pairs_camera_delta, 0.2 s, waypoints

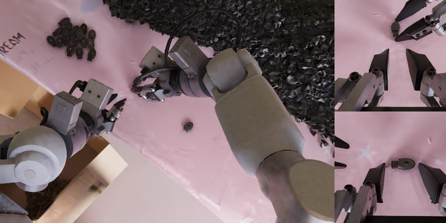R -63 -64 1116, -60 0 80, 52 -76 39, 46. L -104 -27 1065, 40 -34 85, 87 44 -22, 24. Camera 973, 0 -46 -89

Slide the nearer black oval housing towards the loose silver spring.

R: position x=+3 y=-4 z=-8 rotation rx=+0.2 ry=+0.0 rz=-0.1 | L: position x=+0 y=+0 z=+0 grip=+1
